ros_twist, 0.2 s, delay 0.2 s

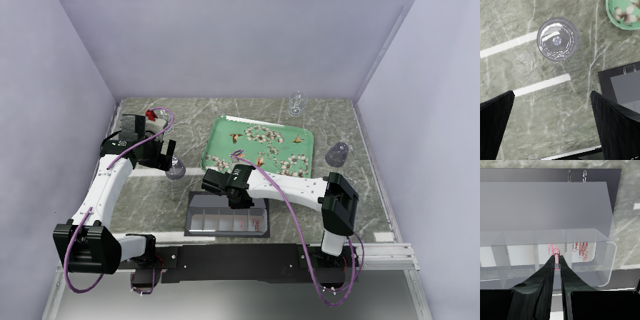R 157 -14 105, 39 -9 -92, -1 -100 9, 6. L 290 276 168, 54 -16 -83, -29 -96 -1, 86. Camera -178 6 948, 52 -1 -86, -1 -100 1

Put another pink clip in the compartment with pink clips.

right_twist: {linear: {x: -0.015, y: -0.012, z: -0.143}, angular: {x: -0.07, y: 0.03, z: 0.00}}
right_gripper: {position: 0.001}
left_twist: {linear: {x: 0.000, y: 0.000, z: 0.000}, angular: {x: 0.00, y: 0.00, z: 0.00}}
left_gripper: {position: 0.086}
